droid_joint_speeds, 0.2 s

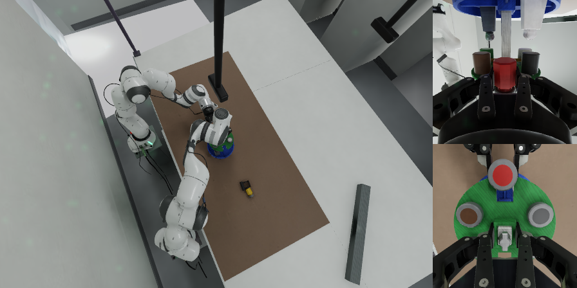R joints 42 19 1 -82 -2 102 -41, 481 46 248, 0 -1 -100, 100 -7 0, 33. L joints 21 11 -29 -130 -85 94 -40, 484 123 211, -7 -100 -2, 100 -7 0, 35. Camera 273 -331 1453, 13 28 -95, 91 -42 0

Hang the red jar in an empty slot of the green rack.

[0.00, 0.00, 0.00, 0.00, 0.00, 0.00, 0.00, 1.00, -0.02, 0.01, -0.01, 0.01, -0.01, 0.02, 0.00, 0.99]
